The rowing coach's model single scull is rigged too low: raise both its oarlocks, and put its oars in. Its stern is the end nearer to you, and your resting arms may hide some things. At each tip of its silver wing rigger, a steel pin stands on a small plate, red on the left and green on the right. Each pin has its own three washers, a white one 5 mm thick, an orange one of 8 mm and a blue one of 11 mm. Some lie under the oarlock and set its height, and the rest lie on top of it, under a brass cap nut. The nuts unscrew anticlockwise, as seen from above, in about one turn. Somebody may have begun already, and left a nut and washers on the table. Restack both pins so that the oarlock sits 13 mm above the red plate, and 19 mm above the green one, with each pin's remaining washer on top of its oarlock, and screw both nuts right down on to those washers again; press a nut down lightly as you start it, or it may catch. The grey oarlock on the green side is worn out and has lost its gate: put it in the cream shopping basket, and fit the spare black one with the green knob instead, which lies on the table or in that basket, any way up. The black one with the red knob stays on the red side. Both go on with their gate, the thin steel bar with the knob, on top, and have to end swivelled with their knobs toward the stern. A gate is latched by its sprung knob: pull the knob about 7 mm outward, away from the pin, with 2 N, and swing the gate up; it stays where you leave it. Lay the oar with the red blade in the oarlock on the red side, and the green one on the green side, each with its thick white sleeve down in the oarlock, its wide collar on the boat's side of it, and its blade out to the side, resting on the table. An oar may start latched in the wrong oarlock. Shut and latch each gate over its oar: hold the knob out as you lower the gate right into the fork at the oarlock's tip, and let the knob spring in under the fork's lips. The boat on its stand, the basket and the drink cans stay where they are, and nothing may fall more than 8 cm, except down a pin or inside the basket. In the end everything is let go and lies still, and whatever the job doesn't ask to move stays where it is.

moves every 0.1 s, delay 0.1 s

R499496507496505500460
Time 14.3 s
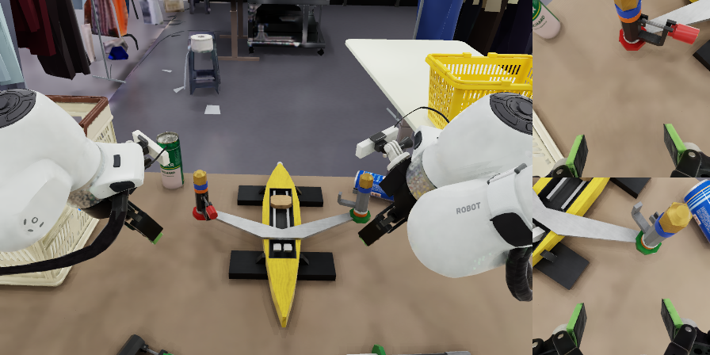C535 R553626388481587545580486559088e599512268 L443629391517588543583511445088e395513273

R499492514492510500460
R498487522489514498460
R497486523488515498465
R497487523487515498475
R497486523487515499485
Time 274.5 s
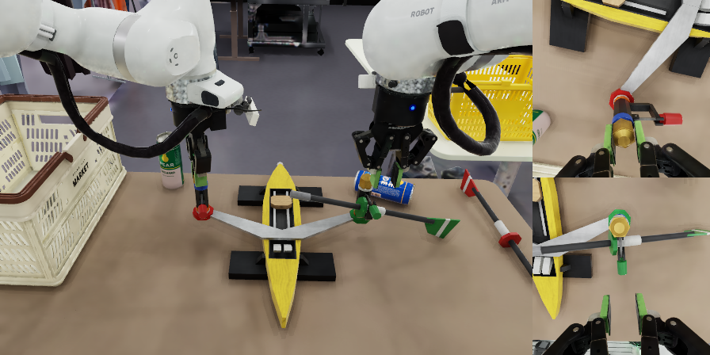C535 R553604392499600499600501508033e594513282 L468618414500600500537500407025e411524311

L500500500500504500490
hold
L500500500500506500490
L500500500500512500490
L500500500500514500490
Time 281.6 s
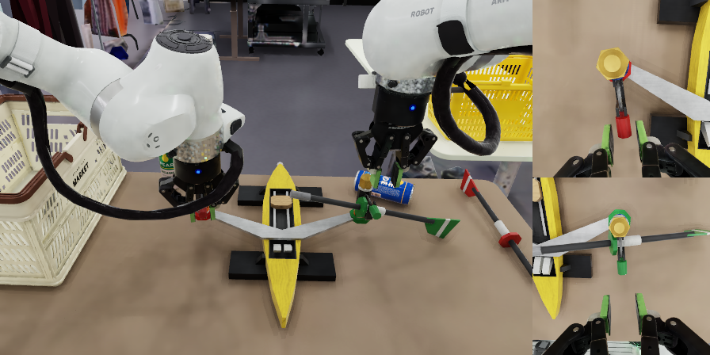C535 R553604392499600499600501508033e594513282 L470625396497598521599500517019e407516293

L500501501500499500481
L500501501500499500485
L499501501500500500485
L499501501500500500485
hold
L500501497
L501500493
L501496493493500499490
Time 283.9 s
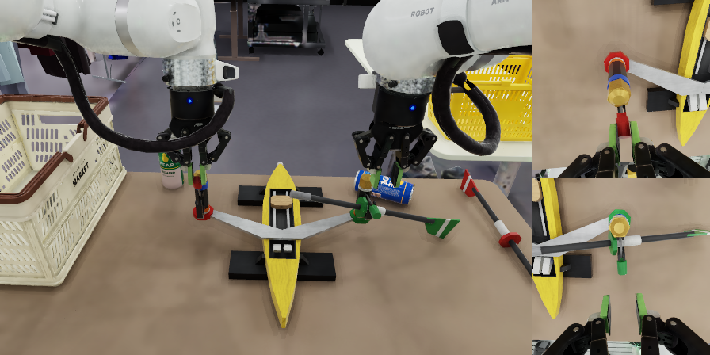C535 R553604392499600499600501508033e594513282 L468612405502597477600500506015e412526314

L499498510
L499498510
L499498511
L499499510
L499499507
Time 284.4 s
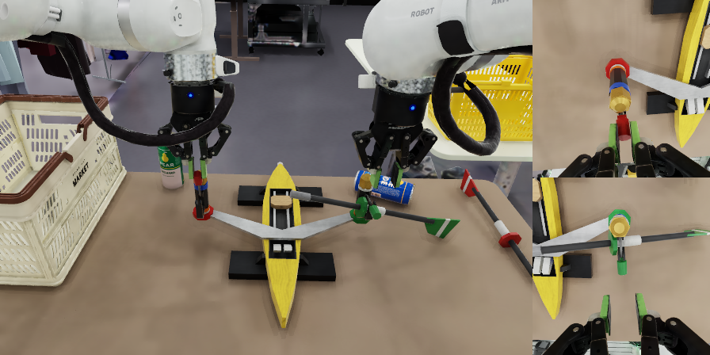C535 R553604392499600499600501508033e594513282 L467611408502597477600500506015e413528316

L499500504501500500517
L499500504501500500517
L499500503501500500517
L501499499500501500508
L503497499
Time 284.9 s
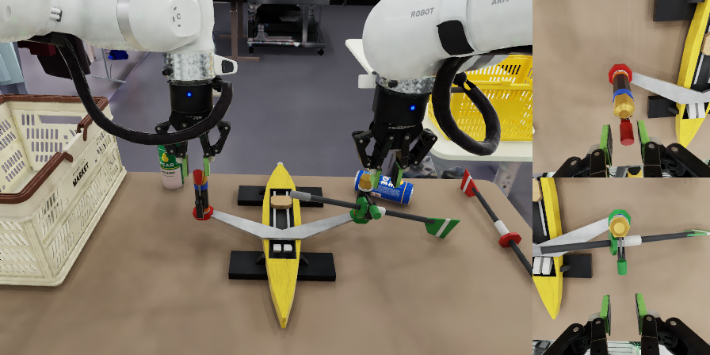C535 R553604392499600499600501508033e594513282 L467611410502598478600500506032e413528317

L502497499
L501498499
hold
hold
R509504499 L499489499
R519507499501500500500 L498478500
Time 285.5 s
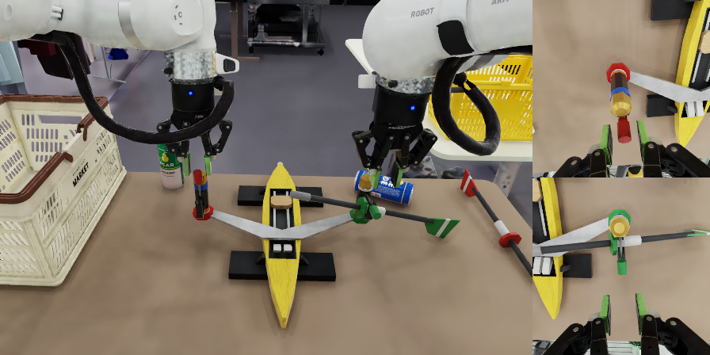C535 R554604392499600499600501508033e594513281 L467610410502598478600500505032e413528317

R530511498503501500500 L488473500
R533512497503501500500 L479479500
R531512496503501500500 L476486500
R530512498 L475485500
R529511498503501500500 L472483499
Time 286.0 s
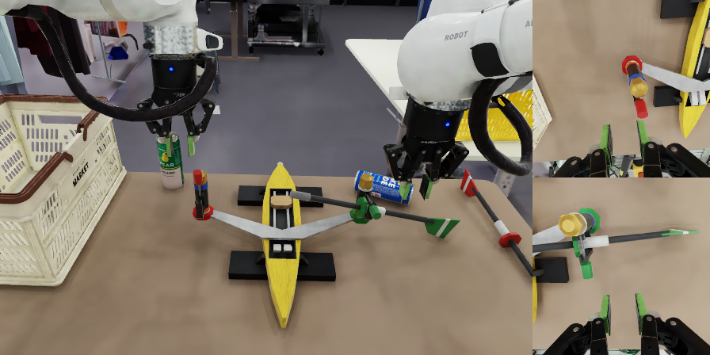C535 R570610391499600503600500506033e596512276 L458599410501598478600500505032e410526314

R530511497 L467484499
R521507498 L477489499
R521508498502501500500 L479489499
R524509499 L475487500
R532512497503501500500 L465483500
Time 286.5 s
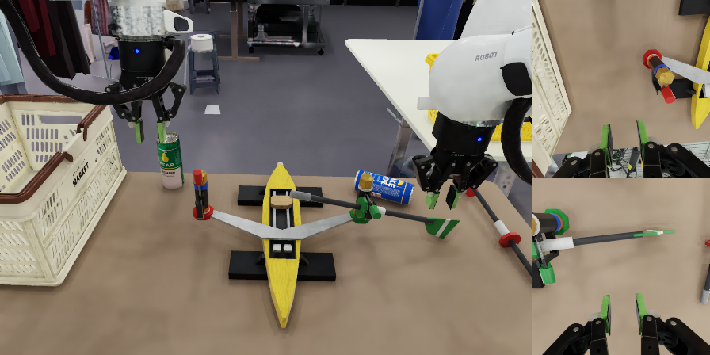C535 R581614390500600506600500505033e598512273 L446593410501598478600500505032e406523311

R523508499 L476487499
R521508499502501500500 L480489499
R525510498502501500500 L475488500
R534512497 L465482501
R522507497502500500500 L479487500
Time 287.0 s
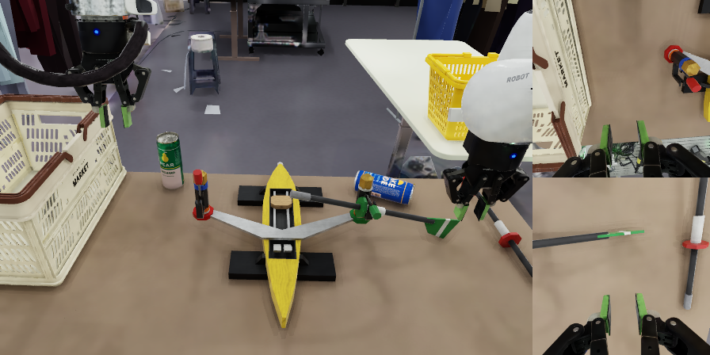C535 R597620389500600509600500503033e599512271 L428584411502598478600500506032e402522309

R520507498502501500500 L487492500
R525509499503501500500 L486494500
R536514497 L478489501
R534513498503501500500 L483490500
R531512498 L491494500
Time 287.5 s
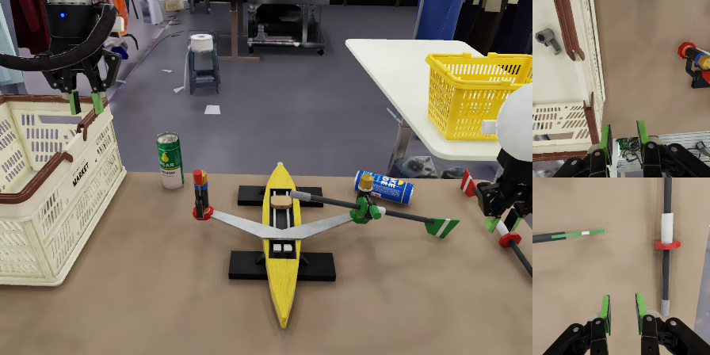C535 R611625387500599513600500501033e601512270 L420580411502598478600500506032e400521308

R530512499503501500500 L494497500
R520508499 L494498500
R514505500 L497498500
R512505499501500501500 L499499500
R516506500
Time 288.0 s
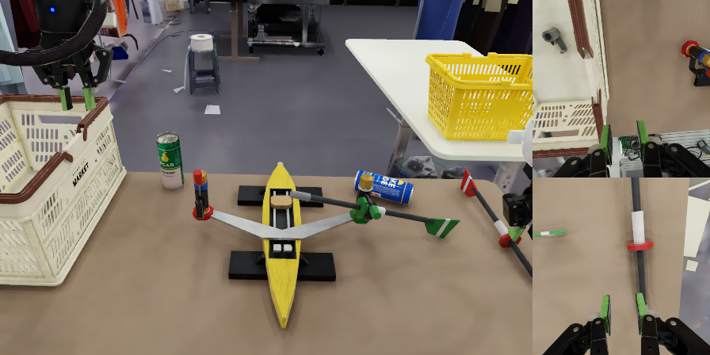C535 R622629386500599516600500500033e602512271 L418579411501598478600500505032e400521308

R513506500 L499499500
R508504500501501500500 L499499500
R507503501 L498499500
R507504500
R507504500
